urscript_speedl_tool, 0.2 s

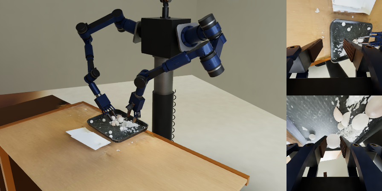R -213 761 1618, 54 79 -29, 64 -16 76, 29. L -75 664 1411, -26 92 29, -62 -39 68, 49. Base. Camera 846, 0 34 94, 100 0 0

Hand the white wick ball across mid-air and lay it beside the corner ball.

speedl(in_tool([0.128, 0.053, -0.025, -0.18, 0.61, 0.05]), a=5) # right
rq_move(180) # right
speedl(in_tool([0.000, 0.000, 0.000, 0.00, 0.00, 0.00]), a=5) # left
rq_move(85) # left
set_base([0.000, 0.000, 0.00])
